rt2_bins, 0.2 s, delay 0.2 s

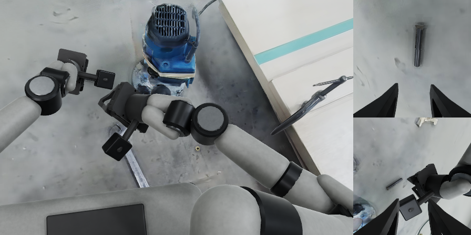R 368 -45 236, 36 62 -70, 35 61 71, 34. L 520 35 93, 37 -11 -92, -88 29 -39, 36. Camera 102 -71 960, 29 -15 -94, -13 -98 12

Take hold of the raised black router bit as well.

0 128 128 128 128 128 128 157 128 128 128 128 128 128 149
